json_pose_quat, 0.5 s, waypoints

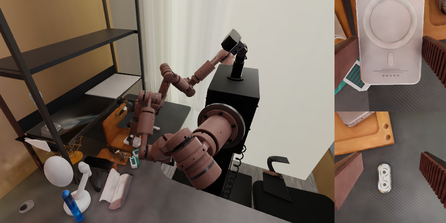R 400 -103 87, 35 -5 -94, -13 -99 0, 62. L 421 113 55, 25 -3 -97, -4 -100 2, 65. Camera -43 740 778, 31 -76 -56, -93 -38 0
{"right": {"position": [0.400, -0.103, 0.087], "rotation": [0.012, 0.982, -0.064, 0.177], "gripper": 0.062}, "left": {"position": [0.421, 0.113, 0.055], "rotation": [0.010, 0.992, -0.020, 0.124], "gripper": 0.065}}

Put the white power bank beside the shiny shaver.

{"left": {"position": [0.469, 0.112, 0.035], "rotation": [0.004, 0.992, 0.034, 0.124], "gripper": 0.055}}
